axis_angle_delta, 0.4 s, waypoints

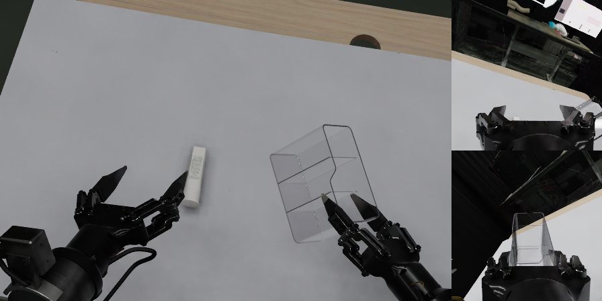R 464 -112 120, 72 66 -22, 39 -65 -65, 61. L 435 126 174, 87 -24 -42, -6 -91 40, 88. Camera 111 -27 1032, 39 8 -92, 19 -98 0

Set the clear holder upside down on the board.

right position: 1.3 0.4 0.8; rotation: 0.85 0.40 -0.35 16.8; gripper: 4.9
left position: 0.9 -2.5 1.0; rotation: -0.88 0.47 0.10 7.8
